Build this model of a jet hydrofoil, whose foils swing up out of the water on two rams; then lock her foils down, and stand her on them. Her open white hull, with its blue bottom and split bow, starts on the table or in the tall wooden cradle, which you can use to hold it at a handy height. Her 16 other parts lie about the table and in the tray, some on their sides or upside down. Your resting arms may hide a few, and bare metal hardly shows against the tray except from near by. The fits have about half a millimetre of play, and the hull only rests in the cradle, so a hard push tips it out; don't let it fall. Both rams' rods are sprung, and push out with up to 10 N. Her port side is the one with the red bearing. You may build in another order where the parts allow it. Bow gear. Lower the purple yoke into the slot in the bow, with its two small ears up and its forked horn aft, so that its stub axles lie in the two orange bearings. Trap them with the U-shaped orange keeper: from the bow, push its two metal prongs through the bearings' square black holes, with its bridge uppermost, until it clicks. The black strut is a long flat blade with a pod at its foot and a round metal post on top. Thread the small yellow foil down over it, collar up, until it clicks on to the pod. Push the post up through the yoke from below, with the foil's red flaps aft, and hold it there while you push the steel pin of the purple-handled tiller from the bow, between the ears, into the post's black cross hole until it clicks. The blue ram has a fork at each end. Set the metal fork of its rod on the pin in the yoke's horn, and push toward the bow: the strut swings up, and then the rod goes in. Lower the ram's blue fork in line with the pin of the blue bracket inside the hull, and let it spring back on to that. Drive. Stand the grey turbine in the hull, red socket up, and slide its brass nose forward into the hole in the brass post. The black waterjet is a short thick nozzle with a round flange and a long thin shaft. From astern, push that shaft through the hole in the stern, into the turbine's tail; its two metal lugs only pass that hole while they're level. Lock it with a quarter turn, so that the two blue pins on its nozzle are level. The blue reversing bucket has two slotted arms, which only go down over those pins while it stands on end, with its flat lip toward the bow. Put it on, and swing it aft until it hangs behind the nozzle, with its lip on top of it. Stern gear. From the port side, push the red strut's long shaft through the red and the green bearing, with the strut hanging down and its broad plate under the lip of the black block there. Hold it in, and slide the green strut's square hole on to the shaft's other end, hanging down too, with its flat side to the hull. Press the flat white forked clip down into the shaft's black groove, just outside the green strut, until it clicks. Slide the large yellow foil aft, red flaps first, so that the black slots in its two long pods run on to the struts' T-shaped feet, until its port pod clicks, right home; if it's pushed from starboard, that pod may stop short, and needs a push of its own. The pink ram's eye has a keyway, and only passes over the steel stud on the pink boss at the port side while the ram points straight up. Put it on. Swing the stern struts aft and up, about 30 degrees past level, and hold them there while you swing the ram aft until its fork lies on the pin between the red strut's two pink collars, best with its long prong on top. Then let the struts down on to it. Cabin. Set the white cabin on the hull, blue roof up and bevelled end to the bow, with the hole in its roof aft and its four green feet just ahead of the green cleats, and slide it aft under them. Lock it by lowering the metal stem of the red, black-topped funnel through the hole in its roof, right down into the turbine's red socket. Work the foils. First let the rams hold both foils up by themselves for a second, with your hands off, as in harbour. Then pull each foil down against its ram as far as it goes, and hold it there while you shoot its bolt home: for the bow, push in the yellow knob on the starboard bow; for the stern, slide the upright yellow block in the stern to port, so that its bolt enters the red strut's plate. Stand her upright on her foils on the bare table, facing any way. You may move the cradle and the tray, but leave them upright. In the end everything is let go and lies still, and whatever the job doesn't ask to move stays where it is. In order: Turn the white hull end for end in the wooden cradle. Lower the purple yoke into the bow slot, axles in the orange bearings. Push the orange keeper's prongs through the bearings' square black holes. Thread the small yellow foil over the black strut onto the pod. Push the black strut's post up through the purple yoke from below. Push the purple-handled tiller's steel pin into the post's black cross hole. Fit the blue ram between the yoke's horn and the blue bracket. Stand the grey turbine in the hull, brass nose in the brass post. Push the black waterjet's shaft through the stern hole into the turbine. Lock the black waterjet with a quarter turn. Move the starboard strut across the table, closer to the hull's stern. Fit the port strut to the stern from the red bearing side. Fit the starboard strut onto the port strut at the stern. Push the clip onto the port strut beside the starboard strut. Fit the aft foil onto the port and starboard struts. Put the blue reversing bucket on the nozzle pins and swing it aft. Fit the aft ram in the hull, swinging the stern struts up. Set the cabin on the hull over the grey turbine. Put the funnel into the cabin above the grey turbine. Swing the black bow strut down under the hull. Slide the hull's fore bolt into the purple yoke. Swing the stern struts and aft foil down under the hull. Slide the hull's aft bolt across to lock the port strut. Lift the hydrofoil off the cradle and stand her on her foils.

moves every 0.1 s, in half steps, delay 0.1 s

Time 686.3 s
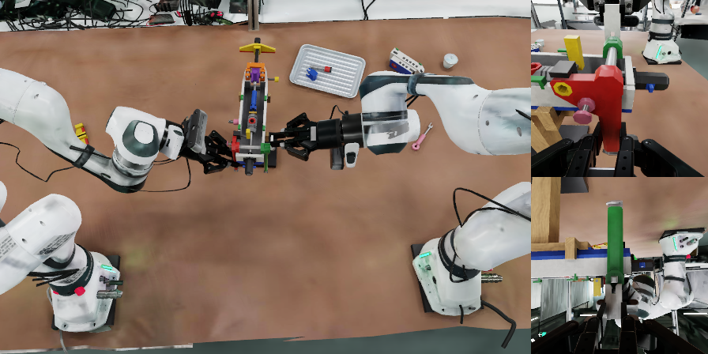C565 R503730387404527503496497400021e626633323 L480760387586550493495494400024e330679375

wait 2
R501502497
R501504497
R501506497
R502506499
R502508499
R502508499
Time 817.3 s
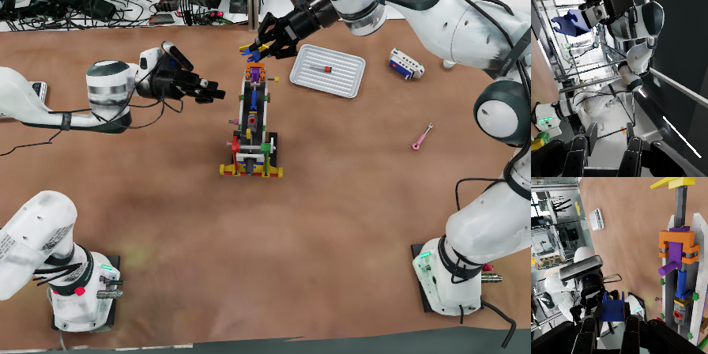C565 R491706437418552476556581485029e615643360 L472705405590474466468406487040e316686367

R508522441493496477490 L493568447521510515500
R507522437494494474490 L491572447519510514500
R510524433493494473490 L489578446521510513500
R508526425492494469490 L488588438523510514500
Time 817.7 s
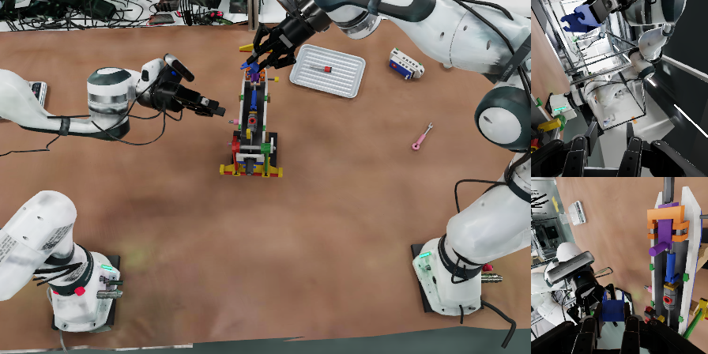C565 R491709429427562472567572485029e614642357 L472713397590482460472406479040e316684366

R506518439492496475490 L489572451520508511500
R505518438492496475490 L488574449521508513500
R508520434493494473490 L489580446521510515500
R507522426492492469490 L489590442524510516500
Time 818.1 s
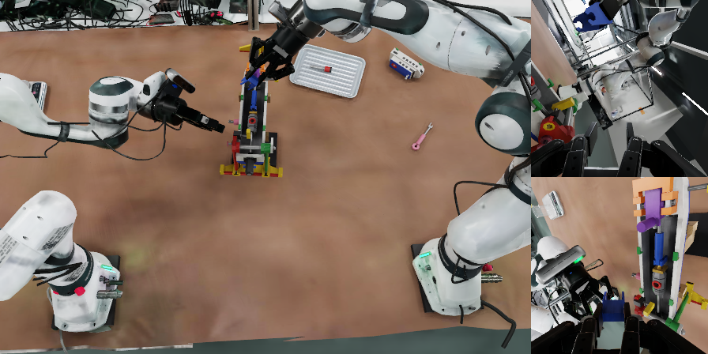C565 R490712419437571468577562486029e613642355 L471722389589488455473408472040e316683365

R503516443493494477490 L490576454519508516500
R499514440492494475490 L492580454521508515500
R501514439493494473490 L493586451524508516500
R500518431492492469490 L492596443526508517500
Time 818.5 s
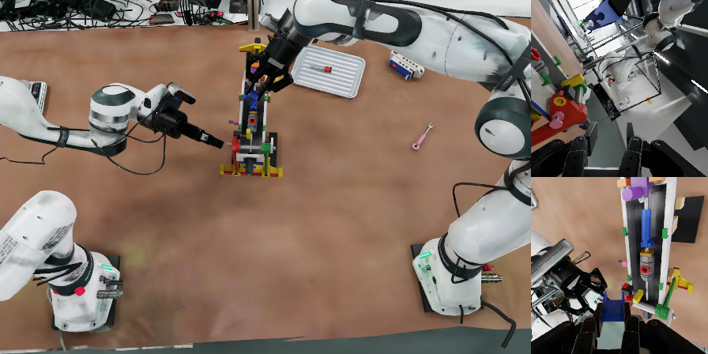C565 R491715410449578464586550487029e611642354 L469731382587495451475410465040e316681365

R496512448493494477490 L493578455519508516500
R490516439492494475490 L493576457519508516500
R489522431490492470490 L494576459519508516500
R488524434490492470490 L494574464519508514500
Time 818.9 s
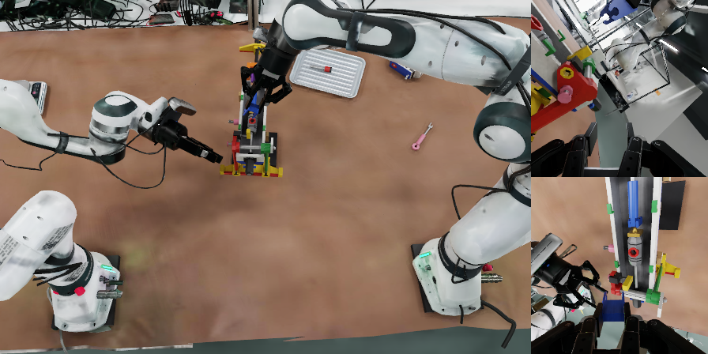C565 R492717400462584461592537489029e609642352 L468740375586502449477412458040e317680365

R481526426487490469490 L496558474514506514500
R479530422486490465490 L497542486511504511500
R481528432487490469490 L496532495508504510500
R478534431487490469490 L495528498508504510500
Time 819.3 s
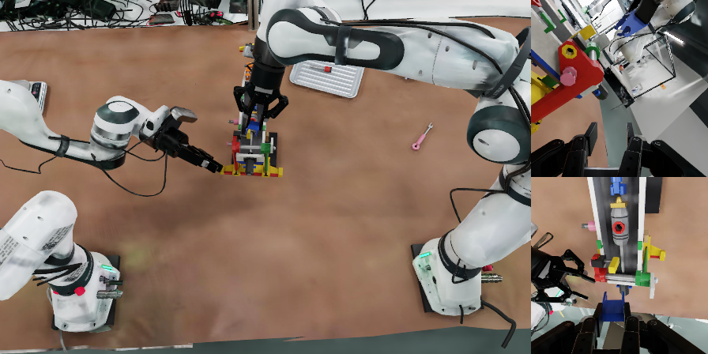C565 R492720389479588457598519492029e605643353 L468744371585506448478414455040e318679365

R478538436488492470490 L496526500506502509500
R480540439489492472490 L496526500506502509500
R480544456490494480490 L497526499506502509500
R482546473491496489490 L497526499506502509500
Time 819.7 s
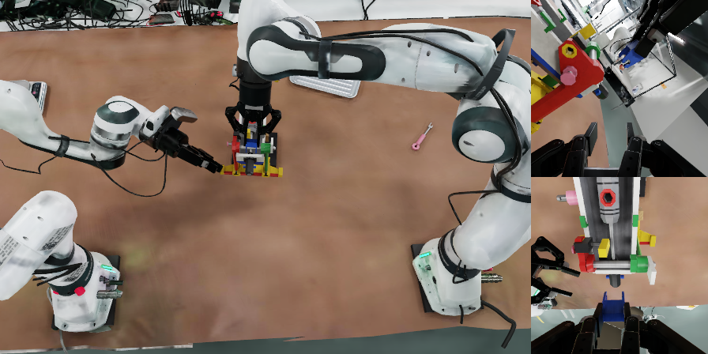C565 R491725379495589454600503495029e599647355 L468745371585506448478414454040e318679365

R487542488491498495490 L497526499506502509500
R491538493492498497490 L497526499506502509500
R490528496495498498490 L497526497506502509500
R490524496 L497522497506504509500
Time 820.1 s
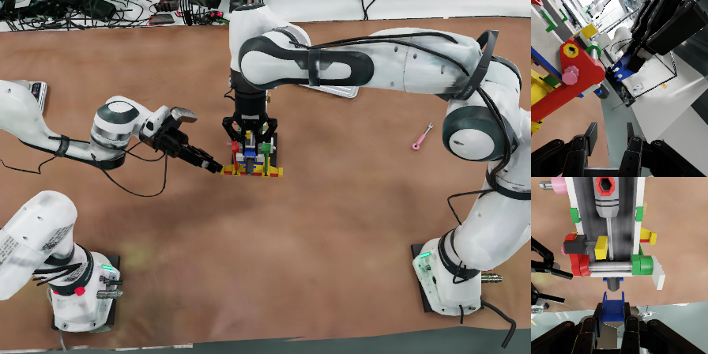C565 R490730377499588452600499496029e596649357 L468745372585507448479414454040e318679365

R488524496 L497516499505502507500
R487526495 L498510501
R487528495 L498506501
R487530495 L500504500
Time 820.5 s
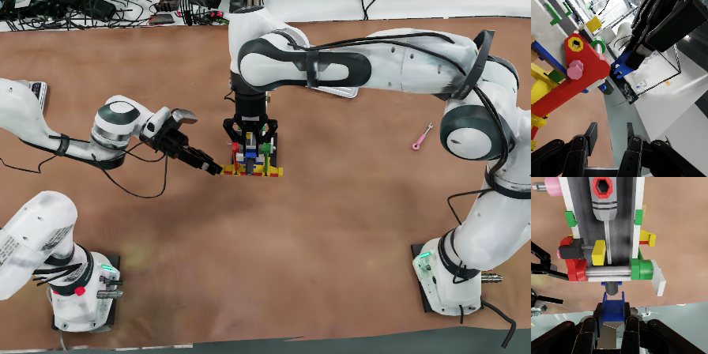C565 R491732377500588452600498496029e596650358 L468747371584510447480414453040e320677365

R486526493
R486520493
R488518492
R489514494
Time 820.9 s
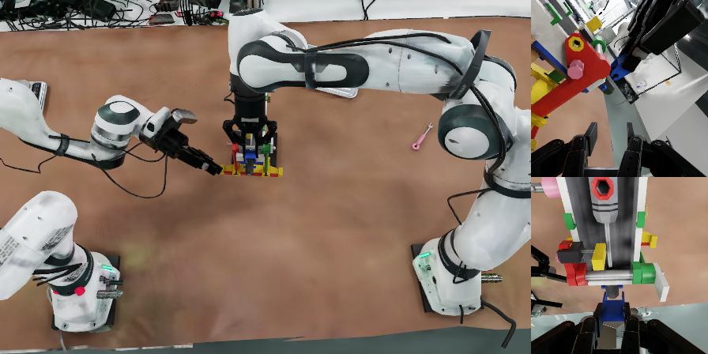C565 R490734377500587451600498496029e595651358 L468747371584510447480414452040e320677365

R489514494
R489514494
R489514494
R489514494
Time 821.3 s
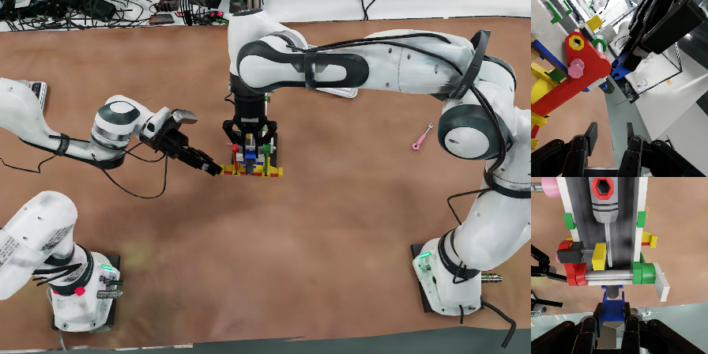C565 R490734377500587451600498496029e595651358 L468748371584511447481414452040e320676365

R491514493
R493510494
R497506497 L501496502
L501496502
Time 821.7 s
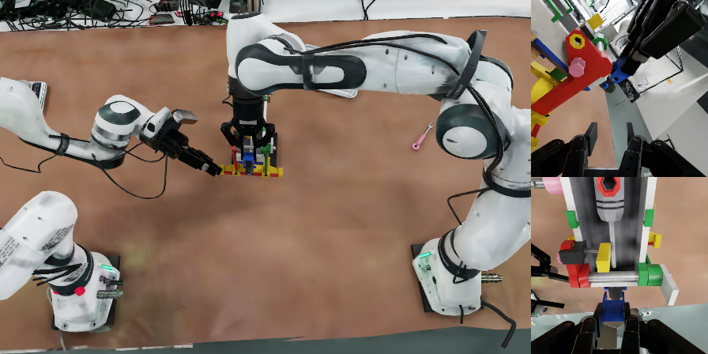C565 R489736376500587451600498497029e594651359 L468748371584512447481414452040e321676365

L501496502
L501496502
L501496502
L501496502
L501496502
L501496502
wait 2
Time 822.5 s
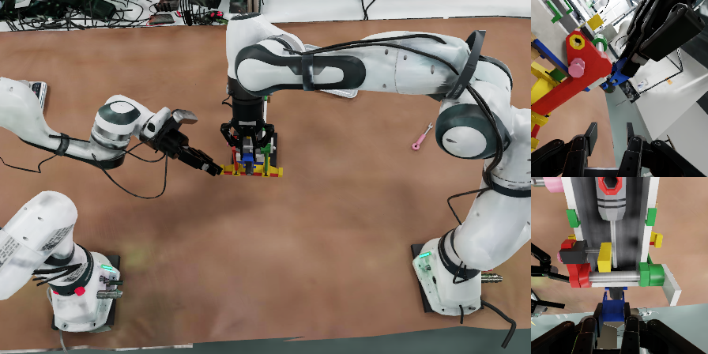C565 R489736376500587451600499497029e594652359 L468748371584511447481414452040e321676365

hold
hold
hold
hold
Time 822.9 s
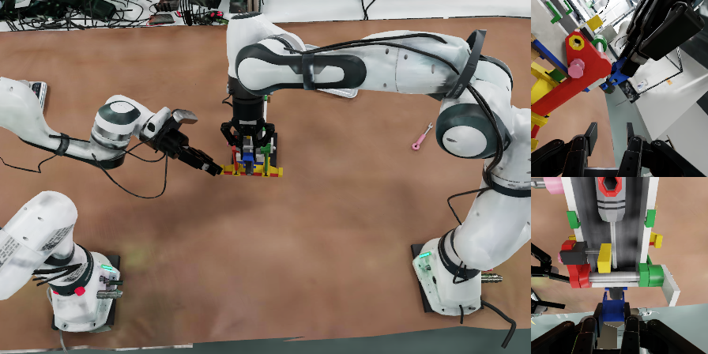C565 R489736376499587451600499497029e595652359 L468748371584511447481414452040e321676365

hold
R501502497
R503504497
R505508496498500501490
R505510496
R505510496
R503508497
R501504497
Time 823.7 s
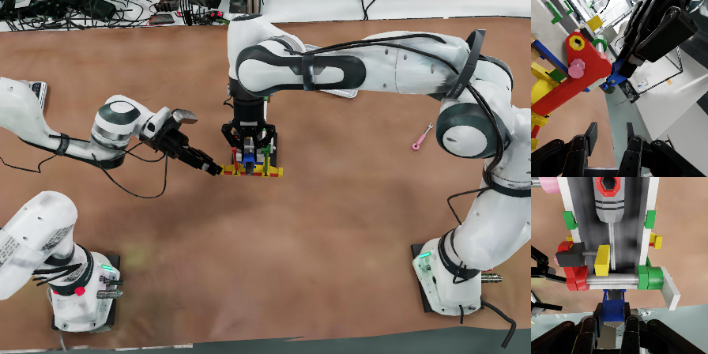C565 R489737376500587450600499497029e595652359 L468748371584511447481414452040e320676365

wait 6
R500498496
R500498496
R500498496
R500496496
R501496497
R501496497
R501496497
R501496497
R501496497
R501496497
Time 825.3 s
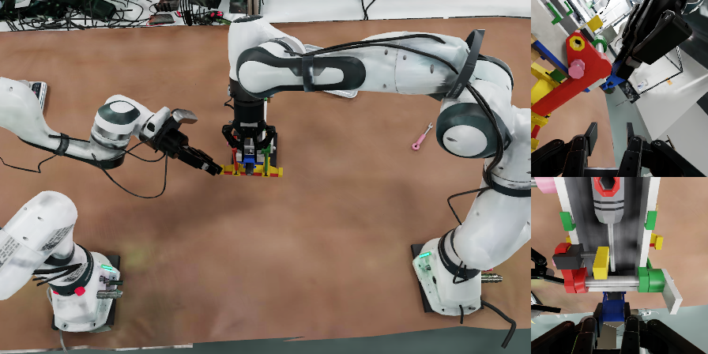C565 R489738376499587450600499497029e595652359 L468748371584511447481414452040e320676365

hold
hold
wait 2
R502500499
R502502499
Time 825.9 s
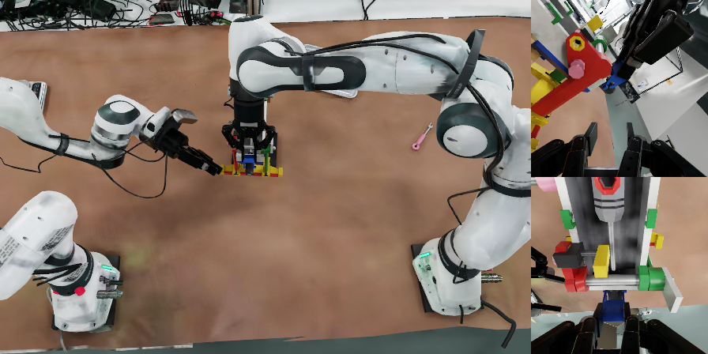C565 R489738376499586450600499497029e595651359 L468748371584511447481414452040e320676365

R500506500
R501508502
R501508502
R499508503
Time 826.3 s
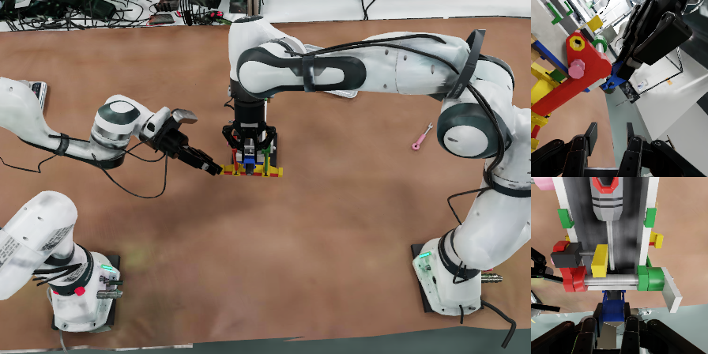C565 R489738375499586450600499497029e595651359 L468748371584511447481414452040e320676365

R501510502
R501510502
R501512502
R501512502
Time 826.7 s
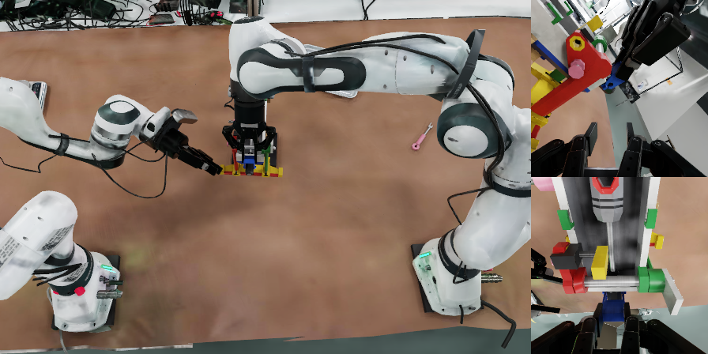C565 R489738375499587450600500497029e595651359 L468748371584511447481414452040e320676365

R500514500
R500514500
R500516500
R500516500
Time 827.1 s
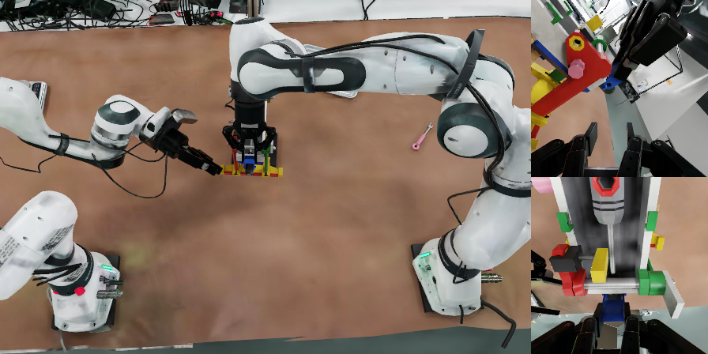C565 R489739376498587450600500497029e595651359 L468748371584511447481414452040e320676365

R500512500
R500510500
R500510500
R500510500
R500508500
R500508500
R500508500
R500508500
R500508500
R500508500
R500508500
R500508500
R500508500
R500508500
R500508500
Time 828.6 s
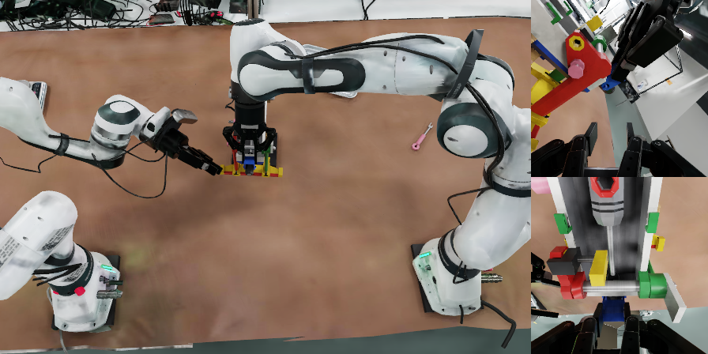C565 R489740376498587450600500497029e595651359 L468748371584511447481414452040e320676365

R500506500
hold
hold
hold
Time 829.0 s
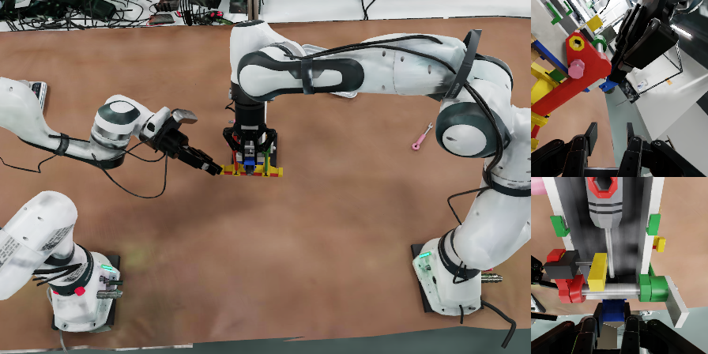C565 R489741376499586450600500497029e595651359 L468748371584511447481414452040e320676365

hold
R500502500
R500504500
R500506500
R500508500
R500510500
R500510500
R500500500
hold
R500498500
R500496500
hold
R499498498514500498490
R498498496528500499490
R500500494540500499490
R501500491549504499490
R501500491554506500490
R501500491555506501490
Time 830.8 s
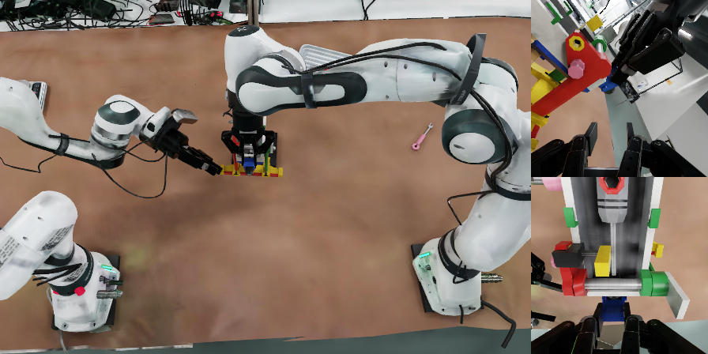C565 R489741375501593464600498499029e596649355 L468748371584511447481414452040e320676365

R501502491555506501490
R501502491553506502490
R501502491551506503490
R501502491551506503490
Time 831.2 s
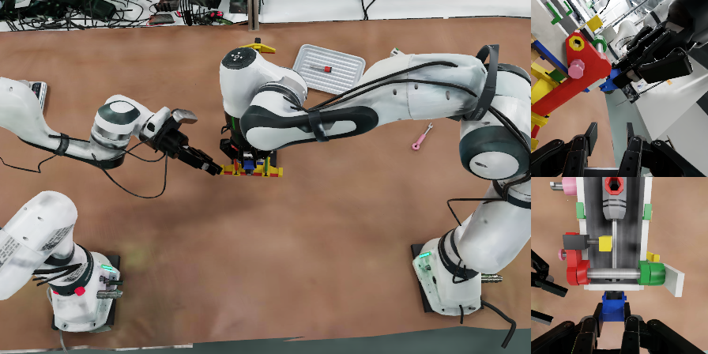C565 R489741374503599489600497499029e598644346 L468748371584511447481414452040e320676365

R501504493551506503490
R501504493549506504490
R501504493549506504490
R501504493547504505490
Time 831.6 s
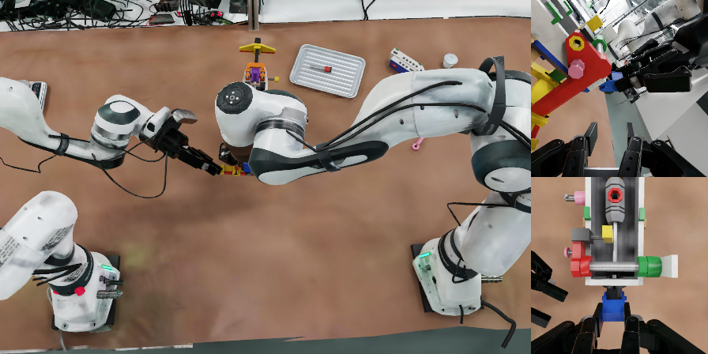C565 R489742373504599514600496498029e599642340 L468748371584511447481414452040e320676365

R501504493548504506490
R501506493548504506490
R502506495548504506490
R502506495547504505490
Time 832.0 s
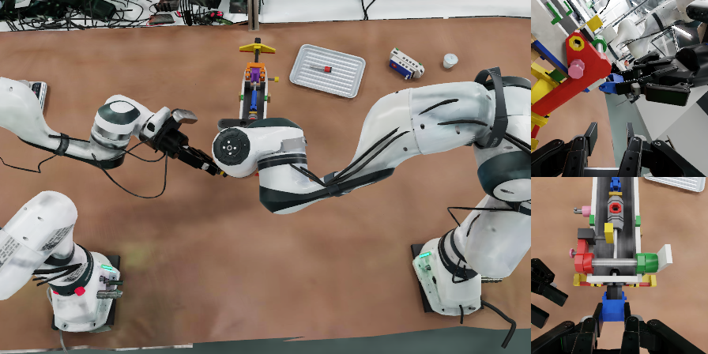C565 R489743371505592538600496497029e599641336 L468748371584511447481414452040e320676365

R500506496545504505490
R501506497545504505490
R499506498546504503490
R499508498546504503490
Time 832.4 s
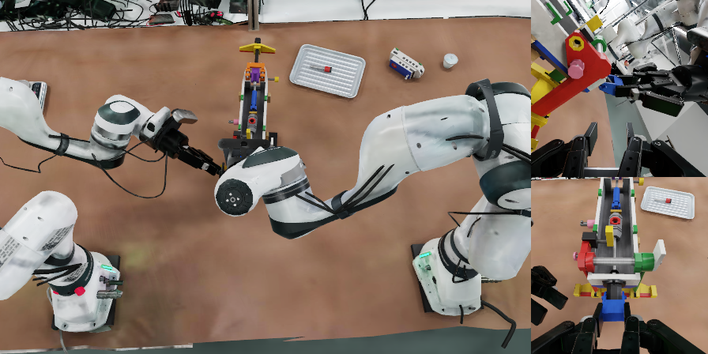C565 R489743371504581559600497498029e597642333 L468748371584511447481414452040e320676365

R499508498546506503490
R497508499546506503490
R498508501547506505490
R498508501547506505490
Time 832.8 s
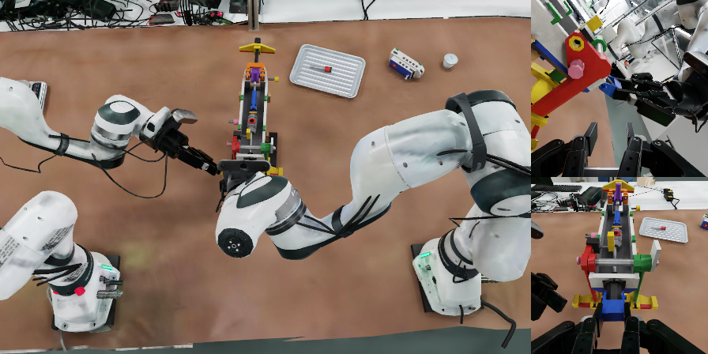C565 R489745370504564576600497498029e592644331 L468748371584511447481414452040e320676365

R498506501532506504490
R498504501519506505490
R497502503507506506490
R497500503503506507490
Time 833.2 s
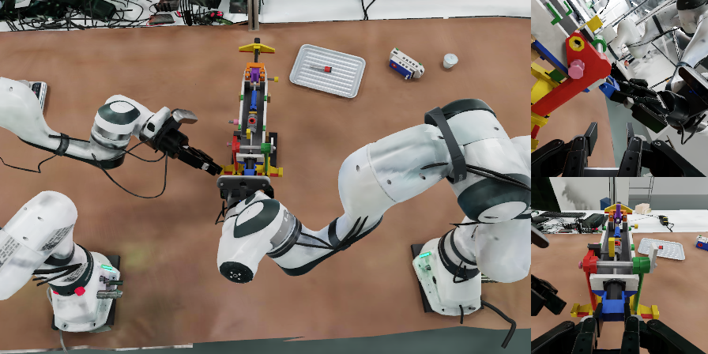C565 R489745370504551586600496498029e587647330 L468748371584511447481414452040e320676365

R499500503502506506490
R499500503502506506490
R499500503502506506490
R499500503502506506490
R499500503502506506490
R499500503502506506490
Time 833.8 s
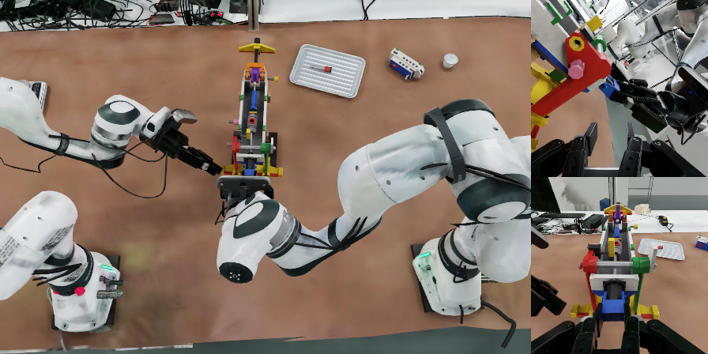C565 R489745370504551586600497497029e587647329 L468748371584511447481414452040e320676365

R499500503502504504490
hold
hold
hold
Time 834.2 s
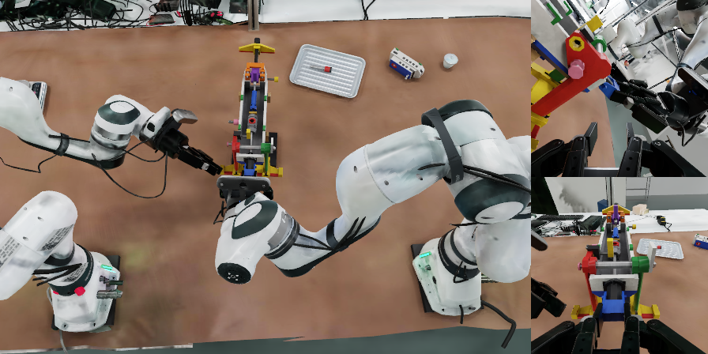C565 R489746370505550586600498495029e586648330 L468748371584511447481414452040e320676365

hold
R500498500500498500490
R502496499499496498490
R503496501
R503496501
R502496499
R503496501
R503496501
R503496501
R503496501
R502496499
R503496501
R503496501
R503496501
R503496501
R503496501
R502496499
R502496499
R502496499
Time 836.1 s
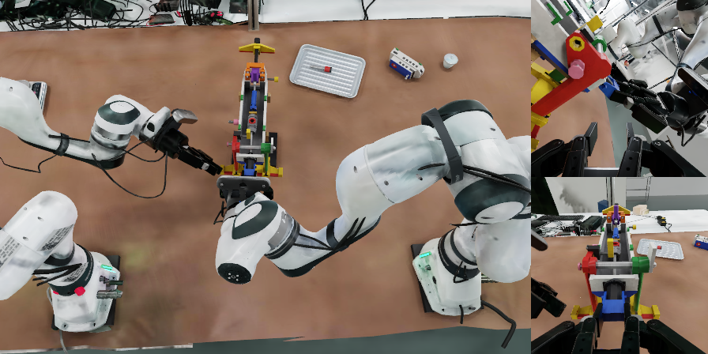C565 R489746370505550586600498495029e586648330 L468748371584511447481414452040e320676365

R502496499
R502496499
R502496499
R500496500
hold
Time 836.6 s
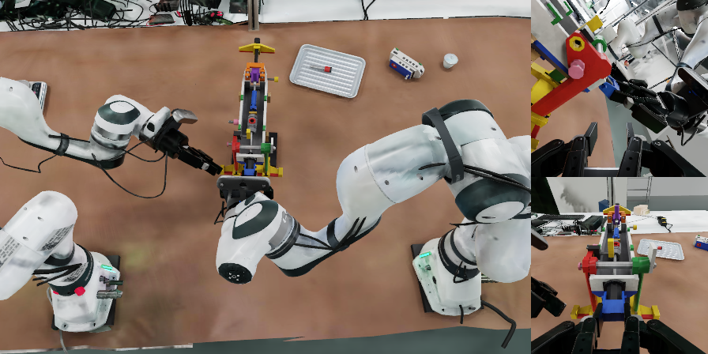C565 R489745370504550586600498496029e586648330 L468748371584511447481414452040e320676365

hold
hold
hold
hold
R500496500500500500518
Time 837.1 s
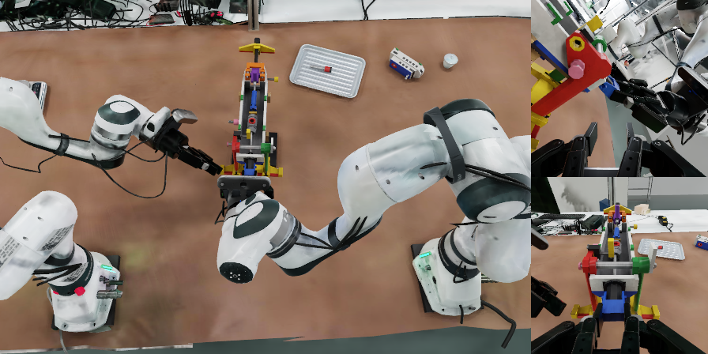C565 R489745370504551586600498497029e587647330 L468748371584511447481414452040e320676365

R500496500500500500518
R500496500500500500518
R500498500500500500513
R497498497
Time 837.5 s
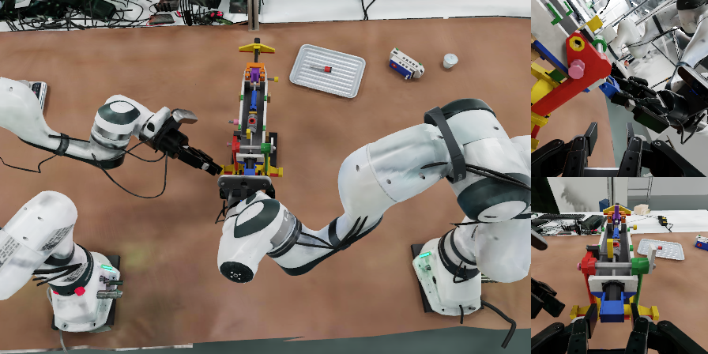C565 R490745371504551586600498497046e587647330 L468748371584511447481414452040e320676365

R496498495
R496500495
R496500495
R496500495
R496500495
R496500495
R496498495
R497500497
R503476460498502501500
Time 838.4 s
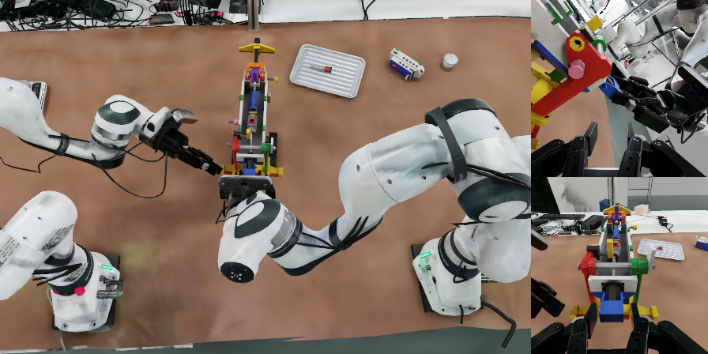C565 R490745370504551586600497497047e588647329 L468748371584511447481414452040e320676365

R510454423496502502500
R537460437491506504500
R565474469488510503500
R589494507484512504500
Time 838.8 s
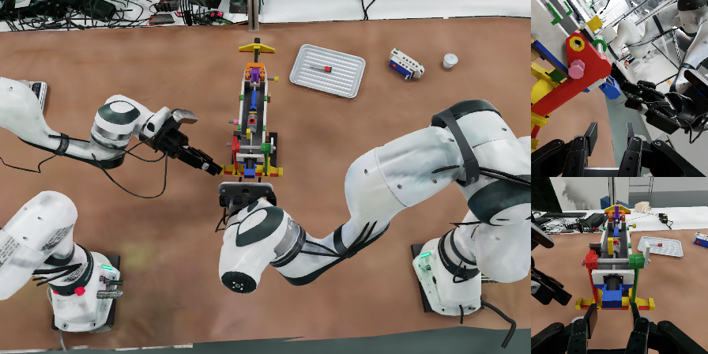C565 R491741363503553585600499497047e590645328 L468748371584511447481414452040e320676365

R578508522488510503500
R579518535485510506500
R582522538483512507500
R588526540481514508500
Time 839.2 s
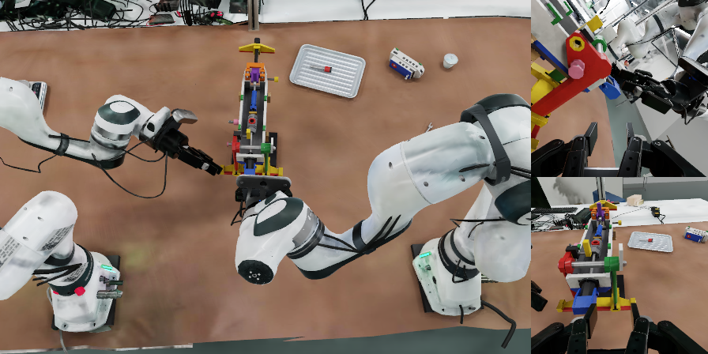C565 R502742366506557582600500493047e599640327 L468748371584511447481414452040e320676365

R573518531486512508500
R574516528484510509500
R576518527482512509500
R585520532480512510500
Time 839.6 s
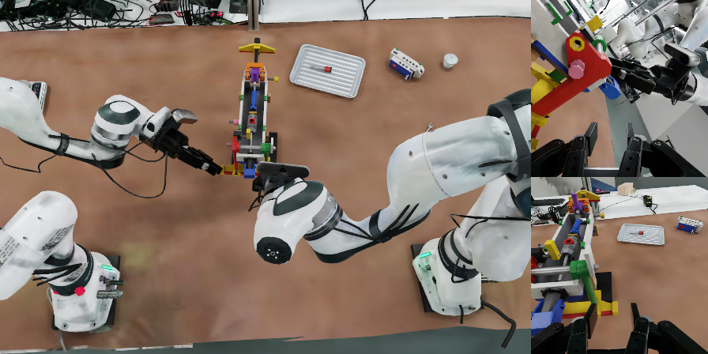C565 R512745371508563577599501489047e608637326 L468748371584511447481414452040e320676365

R570512528484510509500
R570512530484510509500
R574512528483510507500
R580516532481510508500
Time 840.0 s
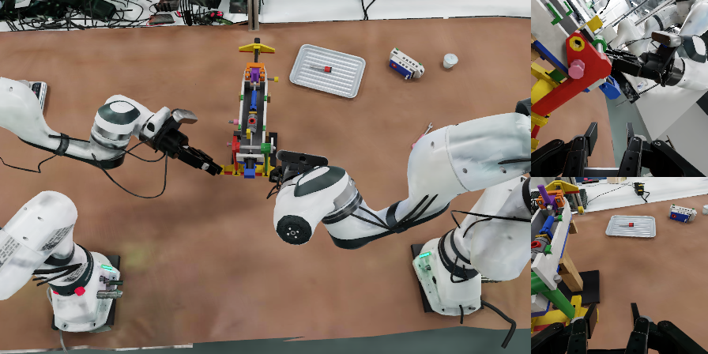C565 R523749377509568572599504484047e616635324 L468748371584511447481414452040e320676365

R565510527483510507500
R568510529484510509500
R570510530484510509500
R576512534482510509500
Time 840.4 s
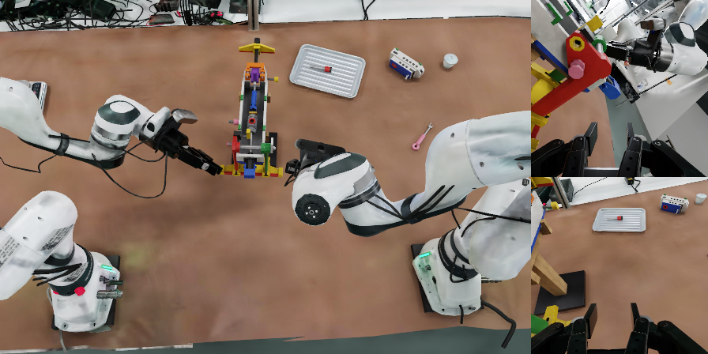C565 R534752382511573567598504479047e623633323 L468748371584511447481414452040e320676365

R563508526484508509500
R565508527484510509500
R568508529482510509500
R574512533480510510500
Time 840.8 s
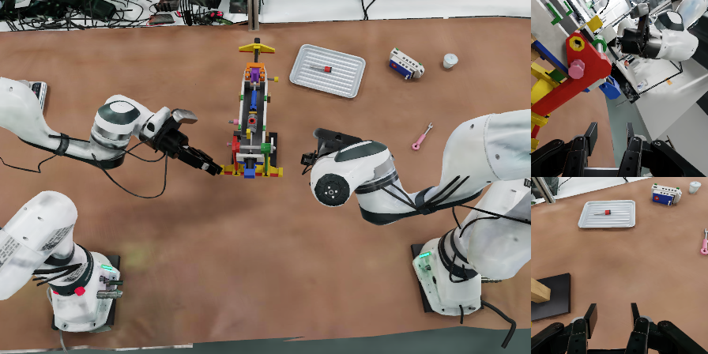C565 R545755387511578561597505475047e630633321 L468748371584511447481414452040e320676365

R559506528484508509500
R561506529484510509500
R564506530484510509500
R573510535482512509500
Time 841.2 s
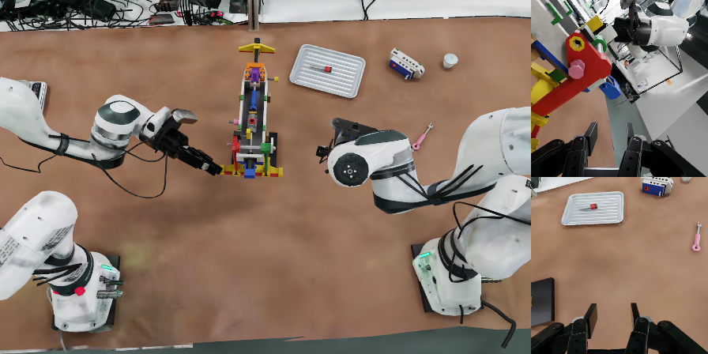C565 R555758392512583555596505471047e636633320 L468748371584511447481414452040e320676365

R558506530487510510500
R560506532485510510500
R563508533485510510500
R573510537483510511500
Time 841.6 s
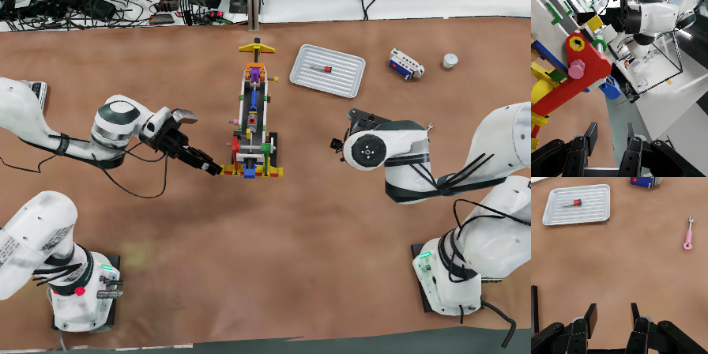C565 R565761397512587548594506467047e640633319 L468748371584511447481414452040e320676365

R559506532487510510500
R561506533487510510500
R564506534485510510500
R572508540483512511500
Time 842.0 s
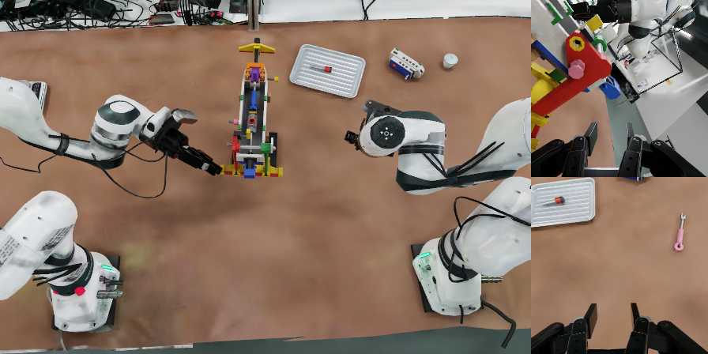C565 R576764402511590542593506463047e644634319 L468748371584511447481414452040e320676365

R559504534487510510500
R562506535487510510500
R564508536486512508500
R573512541484512509500
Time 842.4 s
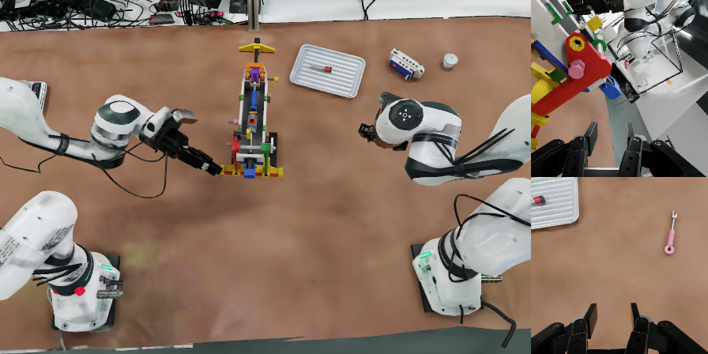C565 R586766407510593535591506459047e646634319 L468748371584511447481414452040e320676365

R559508539486510508500
R562510540486510508500
R567514542486512508500
R576518549484514509500
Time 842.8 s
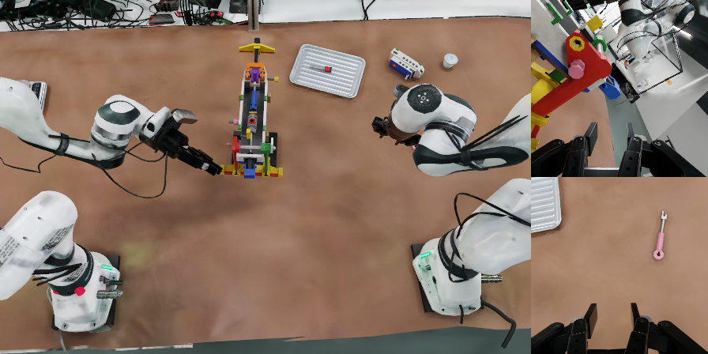C565 R596768411508596528589506455047e648634320 L468748371584511447481414452040e320676365

R562516546487512505500
R567520553487512505500
R569522558486512503500
R581526566484512502500
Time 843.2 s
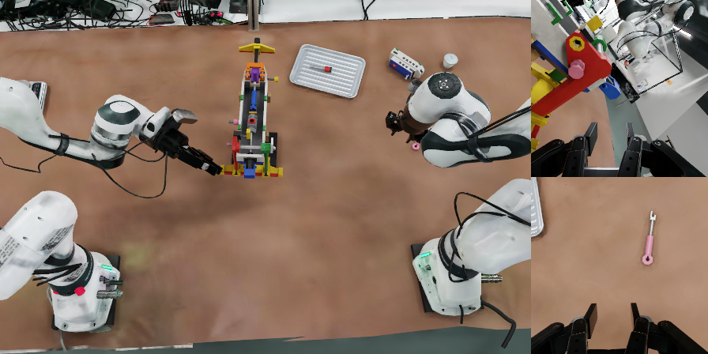C565 R605770414504598521587507451047e651635322 L468748371584511447481414452040e320676365

R571524562487512501500
R572524566487512499500
R574526565485512500500
R580528569483512500500
